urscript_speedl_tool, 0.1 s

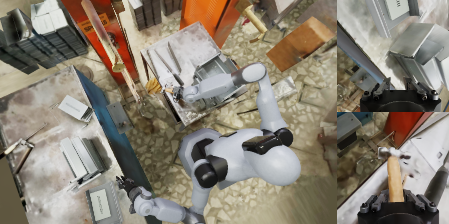R 52 1248 373, -28 90 34, 31 -25 92, 31. L -304 1108 -214, -64 71 30, -73 -68 5, 29. Camera 1267, 0 99 17, 100 0 0

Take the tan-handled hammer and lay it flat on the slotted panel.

speedl(in_tool([0.000, 0.000, 0.000, 0.00, 0.00, 0.00]), a=5) # right
rq_move(255) # right
speedl(in_tool([-0.164, -0.022, 0.013, -0.03, -0.29, 0.27]), a=5) # left
rq_move(169) # left
